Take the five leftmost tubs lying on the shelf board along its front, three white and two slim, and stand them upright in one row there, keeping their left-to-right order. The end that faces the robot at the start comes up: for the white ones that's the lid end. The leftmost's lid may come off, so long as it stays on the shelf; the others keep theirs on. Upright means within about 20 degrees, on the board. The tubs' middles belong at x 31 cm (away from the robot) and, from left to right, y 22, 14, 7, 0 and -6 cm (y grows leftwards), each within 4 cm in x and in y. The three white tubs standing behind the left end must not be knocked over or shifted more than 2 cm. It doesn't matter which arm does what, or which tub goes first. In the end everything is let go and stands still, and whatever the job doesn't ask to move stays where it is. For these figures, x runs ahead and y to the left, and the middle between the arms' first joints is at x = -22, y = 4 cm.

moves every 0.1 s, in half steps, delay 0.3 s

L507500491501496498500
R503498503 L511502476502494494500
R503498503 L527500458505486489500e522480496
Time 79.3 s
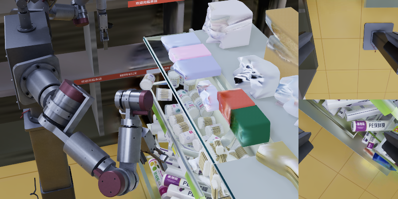C537 R511789519531595507579479443082e486746466 L444791744500600499526499404083e409744775

L540500441507478483500e539470488
L555498422510472478500
L566496408516466473500
L574496394516468471500e608476400
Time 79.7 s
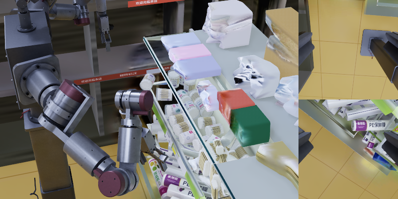C537 R511789519531595507579479443082e486746466 L449791738507600504540501408083e416742770

L574498392516468471500e601466385
L576498395517466469500
L576500393517466469500
L576506393516466471500e557468350
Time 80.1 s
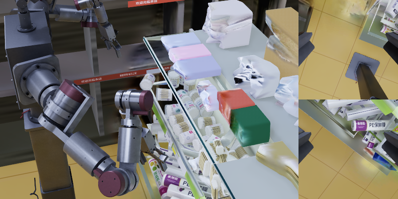C537 R511789519531595507579479443082e486746466 L464790719524595522566500425083e433737752

L576510393516464473500e538464344
L579514404516464473500
L578520408515466471500
L568530438513470477500
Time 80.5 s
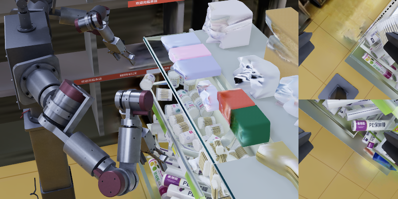C537 R511789519531595507579479443082e486746466 L482791700534583544585492448083e446732723

L555538460511476482500
L530534483505484489500
L509524498502492494500
L502518494
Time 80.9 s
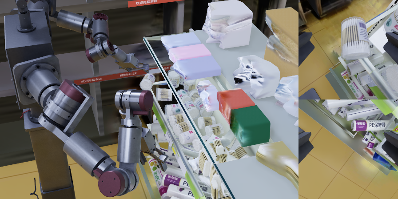C537 R511789519531595507579479443082e486746466 L498795690536571561593479469083e445730697

L498510493
L496508493
L496508493
L496508493
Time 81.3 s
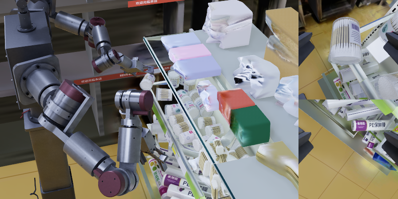C537 R511789519531595507579479443082e486746466 L499797690536569563593477472083e443731691

L496508493
L497504495
L497502497
hold
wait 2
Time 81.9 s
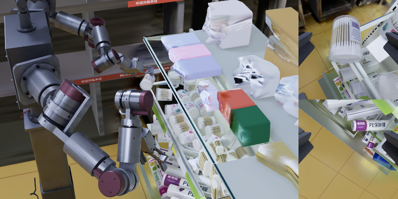C537 R511789519531595507579479443082e486746466 L499798689536569563593477472083e443732691

hold
L500512500
L499524502
L506544514500498500500
L515558527
L518558530
L518552532
L512536522
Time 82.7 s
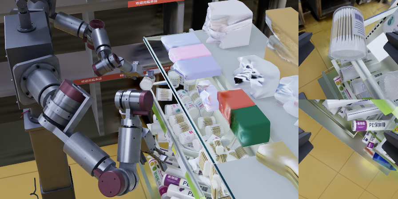C537 R511789519531595507579479443082e486746466 L501806690536569562593477472083e442735691

L506522514
L503510505500500500462
L501504502502500501462
L500500500500500500473
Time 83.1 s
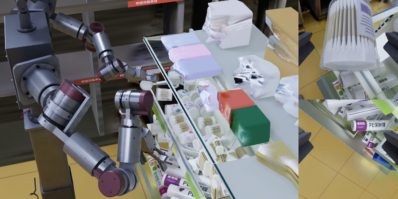C537 R511789519531595507579479443082e486746466 L504814695536569562593477472083e441739693

L498500499500500500487
L499500502500500500487
L500500500500500500487
hold
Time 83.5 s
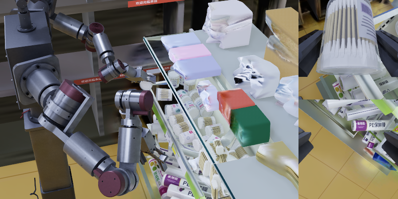C537 R511789519531595507579479443082e486746466 L504815696536569563593477472059e441739693

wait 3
L501492498
L500486494
L498472487502508507490
L495458480507516512490
L498454479514534525490
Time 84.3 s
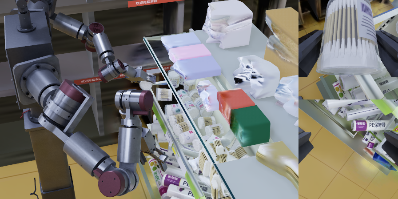C537 R511789519531595507579479443082e486746466 L504814696535569563593477473059e441738693

L498458479521550537490
L501472488529564546490
L504484493535576554490
L503492497538580557490
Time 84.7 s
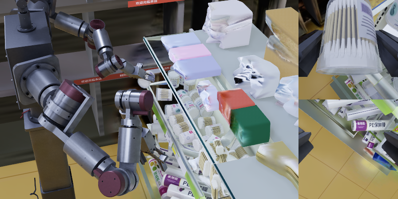C537 R511789519531595507579479443082e486746466 L502805690538570561585500448059e443733693

L505496497540580555490
L505498497541580553490
L503498497541580553490
L504496499543578552490
